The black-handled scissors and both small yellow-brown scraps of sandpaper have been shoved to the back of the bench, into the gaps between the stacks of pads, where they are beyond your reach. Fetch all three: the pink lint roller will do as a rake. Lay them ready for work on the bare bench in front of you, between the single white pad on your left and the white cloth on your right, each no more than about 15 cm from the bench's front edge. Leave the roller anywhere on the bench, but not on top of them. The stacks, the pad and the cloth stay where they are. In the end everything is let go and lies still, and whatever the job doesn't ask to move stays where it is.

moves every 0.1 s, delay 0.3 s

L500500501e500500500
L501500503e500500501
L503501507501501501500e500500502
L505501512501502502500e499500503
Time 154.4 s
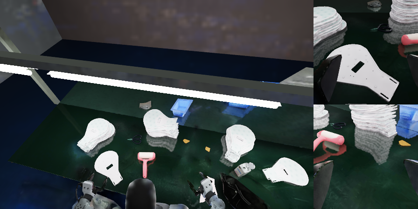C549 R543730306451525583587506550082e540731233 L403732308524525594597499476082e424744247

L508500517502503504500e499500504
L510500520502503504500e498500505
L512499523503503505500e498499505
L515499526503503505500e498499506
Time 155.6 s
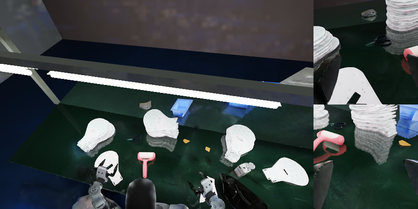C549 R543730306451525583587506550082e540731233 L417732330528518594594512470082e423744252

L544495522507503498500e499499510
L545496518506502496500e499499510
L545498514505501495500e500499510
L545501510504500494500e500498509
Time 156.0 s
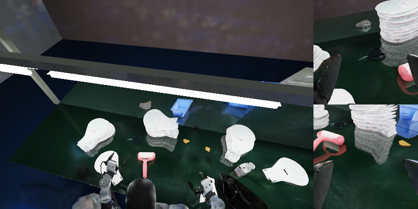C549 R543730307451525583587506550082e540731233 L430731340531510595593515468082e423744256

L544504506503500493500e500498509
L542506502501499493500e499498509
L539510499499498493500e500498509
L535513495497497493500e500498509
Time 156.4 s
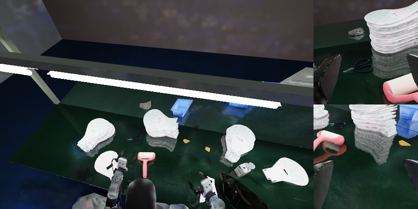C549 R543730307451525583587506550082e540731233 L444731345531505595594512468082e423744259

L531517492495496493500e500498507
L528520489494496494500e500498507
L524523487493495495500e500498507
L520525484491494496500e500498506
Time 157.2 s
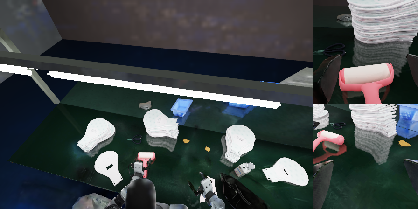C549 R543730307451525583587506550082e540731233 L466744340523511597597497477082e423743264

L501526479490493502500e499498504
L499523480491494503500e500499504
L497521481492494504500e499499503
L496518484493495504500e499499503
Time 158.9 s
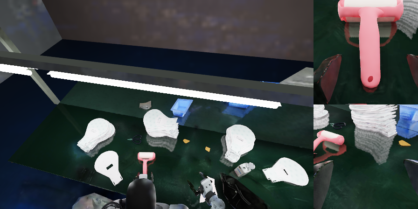C549 R543730307451525583587506550082e540731233 L467767322502540592600501497082e422741267

L497512498500500500460
L495524496500501500460
L496520497501502501460
L500508499502502501460
L502501500501501500464
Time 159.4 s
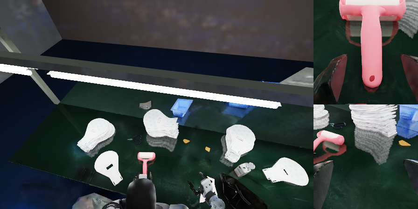C549 R543730307451525583587506550082e540731233 L466769322502541591600500498057e422742266

L502500499501501500475
L498489503500501500475
L494477507499501500475
L480471523497501499490
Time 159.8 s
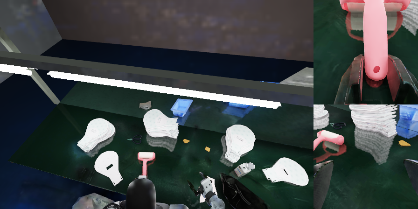C549 R543730307451525583587506550082e540731233 L465772321502540592600501498026e422742264

L467471537496502499490
L459479550495502499490
L460483556494501497490
L466488565494496497490
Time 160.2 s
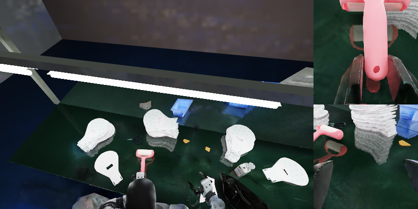C549 R543730307451525583587506550082e540731233 L460766326503542591600502496026e417737268

L471489571494491498490
L483493572494487498490
L486498570494484499490
L488509557495485500490
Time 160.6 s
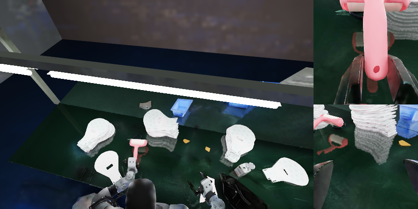C549 R543730307451525583587506550082e540731233 L448760347504547588600501495026e413727277

L485518545496486501490
L484522526498490501490
L485518516501493502490
L487507509502496502490
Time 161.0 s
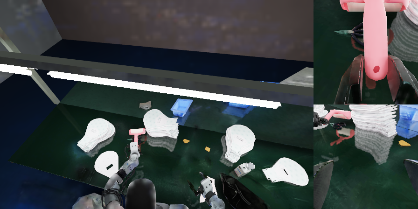C549 R543730307451525583587506550082e540731233 L448761369493553584600499509026e428725292

L493499506
L496498503
L498497502
L498497502
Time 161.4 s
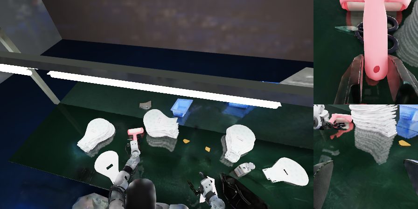C549 R543730307451525583587506550082e540731233 L445768374487554583599500516026e438725295

L500496502
L499497502
L499497502
L499498501
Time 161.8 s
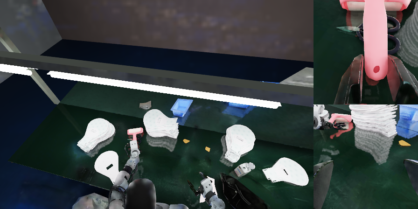C549 R543730307451525583587506550082e540731233 L444768374487554583599500516026e438725295

L500498501
L501498501
L501498501
L501498501
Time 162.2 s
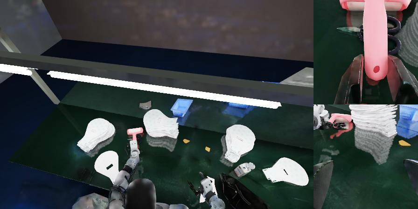C549 R543730307451525583587506550082e540731233 L444768374486554583599501516026e438724295

L501498501
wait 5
L501505497499499499490
L503511493
L508511481497498499490
L513509469496497499490
L518507457495498499490
L522506451494498498490
L522504448494500498490
L521503447494501497490
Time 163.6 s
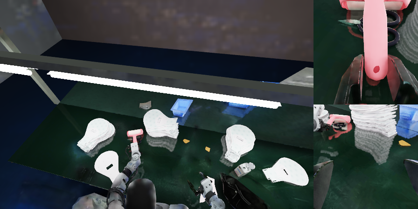C549 R543730307451525583587506550082e540731233 L446768368483554583598501519026e434728292

L517502447495503498490
L515502447495504498490
L512502447495506498490
L510502446495507498490
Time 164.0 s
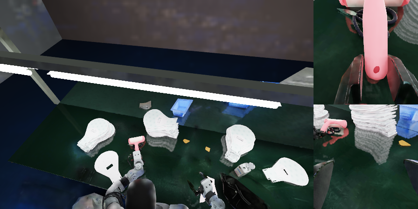C549 R543730307451525583587506550082e540731233 L452769351483557580598501520026e426733284

L506501445495509499490
L503501446496510499490
L499500446496512499490
L497500447496513499490
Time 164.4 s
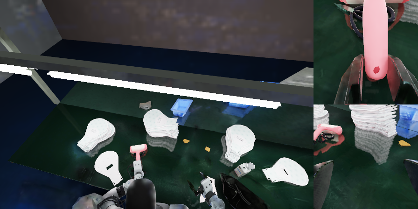C549 R543730307451525583587506550082e540731233 L454769336488561578599501515026e420735277

L494500447496515499490
L492500448496517499490
L487500450496518499490
L486500452496519498490
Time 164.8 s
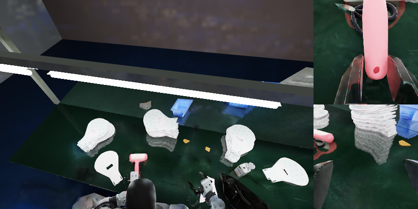C549 R543730307451525583587506550082e540731233 L452769318497564577600502503026e411732267

L486500460497517498490
L488500466497516498490
L495490485498509497490
L499481501499502498490
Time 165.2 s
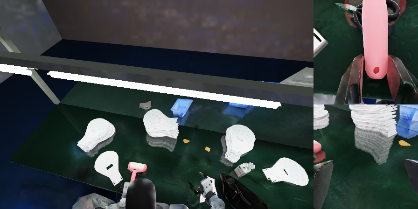C549 R543730307451525583587506550082e540731233 L445769299513567573598503480026e401716254

L506479527500499497490
L505484544499498498490
L505496556497499498490
L503506559495499499490
